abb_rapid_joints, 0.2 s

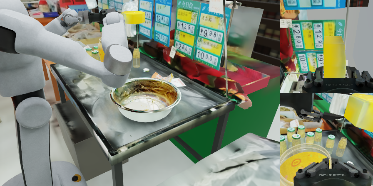R joints 0 58 -38 104 61 -42 -4, 542 132 368, 44 77 -46, 90 -42 15, 6. L joints 60 -52 -37 -117 -141 10 -33, 598 201 469, 88 -47 0, 0 0 100, 54. Camera -8 -1005 702, 46 74 -49, 85 -53 0
T_ROB_R: MoveAbsJ [0.0,58.3,-37.9,103.6,60.8,-41.7,-4.1], vmax, fine, tool0;
T_ROB_R: g_MoveTo 5.7;
T_ROB_L: MoveAbsJ [60.3,-51.5,-36.8,-117.3,-141.4,10.3,-32.9], vmax, fine, tool0;
T_ROB_L: g_MoveTo 53.7;

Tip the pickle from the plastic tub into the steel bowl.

T_ROB_R: MoveAbsJ [-2.3,59.9,-38.9,101.7,65.0,-41.6,0.5], vmax, fine, tool0;
T_ROB_R: g_MoveTo 0.0;
T_ROB_L: g_MoveTo 43.3;
